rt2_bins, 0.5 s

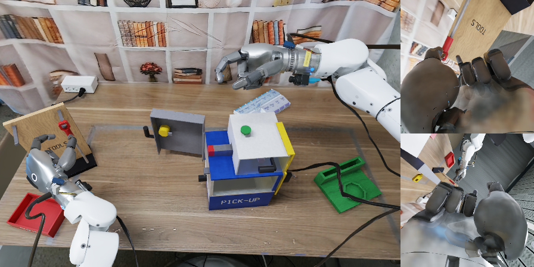R 538 5 426, -73 64 -24, -68 -70 20, 32, tips -56 -136 238, -53 -176 237, -21 -135 138, -1 -137 134, 13 -143 127. L 543 454 222, 94 1 -34, -2 100 0, 38, tips -66 142 219, -66 190 219, -33 154 123, -15 157 118, 1 164 112. Camera 107 65 789, 63 0 -78, 0 -100 0

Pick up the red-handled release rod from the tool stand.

0 128 128 128 128 128 128 164 128 128 128 128 128 128 128 128 128 128 128 128 128 128 128 143 128 124 128 128 128 150 128 128 128 128 128 128 128 128 128 128 128 128 128 128 128
